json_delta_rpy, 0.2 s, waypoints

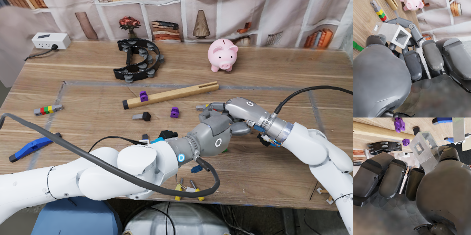R 485 -87 159, -4 75 -66, -87 -35 -35, 31, tips -38 -145 234, -37 -186 234, -9 -140 134, 11 -142 126, 27 -153 114. L 446 -82 210, 80 6 -60, 27 -93 26, 43, tips -43 143 229, -42 195 229, -13 148 138, 9 151 137, 24 157 119. Camera 111 -3 786, 53 2 -85, 3 -100 0

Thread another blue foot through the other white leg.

{"right": {"grip": 0.00, "thumb": {"thumb_x": 0.0, "thumb_y": 0.1, "thumb_z": 0.0}, "little": {"little_x": 0.0, "little_y": -0.1, "little_z": 0.0}}, "left": {"position": {"x": -11.1, "y": -2.3, "z": 3.3}, "rotation": {"roll": 0.0, "pitch": 0.1, "yaw": -0.1}, "grip": 0.48, "index": {"index_x": 0.0, "index_y": -0.1, "index_z": 0.0}}}
